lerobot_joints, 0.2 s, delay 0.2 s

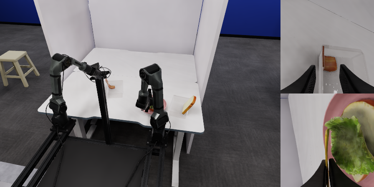R joints 51 103 -15 62 -59 81, 290 -223 93, 87 -14 -48, -47 6 -88, 3. L joints -18 105 -55 -82 -11 43, 448 182 133, 73 -8 -68, 23 -91 35, 34. Camera -754 -336 912, 79 14 -59, 18 -98 0
{"right_j1.pos": 50.8, "right_j2.pos": 102.5, "right_j3.pos": -14.5, "right_j4.pos": 62.5, "right_j5.pos": -58.8, "right_j6.pos": 80.9, "right_grip.pos": 3, "left_j1.pos": -18.3, "left_j2.pos": 104.9, "left_j3.pos": -55.3, "left_j4.pos": -81.9, "left_j5.pos": -10.7, "left_j6.pos": 42.6, "left_grip.pos": 34}

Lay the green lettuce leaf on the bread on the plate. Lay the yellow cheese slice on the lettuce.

{"right_j1.pos": 51.0, "right_j2.pos": 106.7, "right_j3.pos": -13.4, "right_j4.pos": 60.1, "right_j5.pos": -62.3, "right_j6.pos": 85.4, "right_grip.pos": 35, "left_j1.pos": -16.7, "left_j2.pos": 107.0, "left_j3.pos": -57.5, "left_j4.pos": -87.9, "left_j5.pos": -9.8, "left_j6.pos": 49.7, "left_grip.pos": 35}
